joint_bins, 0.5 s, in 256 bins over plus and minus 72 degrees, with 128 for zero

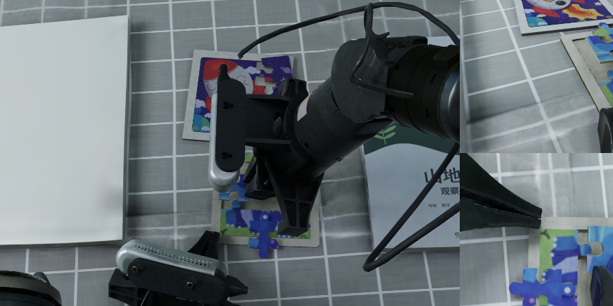R joints 40 111 -64 30 36 -73, 266 3 36, 3 40 -92, 100 -3 2, 6. L joints -84 116 -25 -70 -66 4, 210 50 14, 88 -23 -42, -26 -97 -1, 0. Camera -25 19 711, 43 2 -90, 1 -100 -2

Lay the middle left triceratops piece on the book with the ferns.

128 128 128 128 128 128 2 128 128 128 128 128 128 0
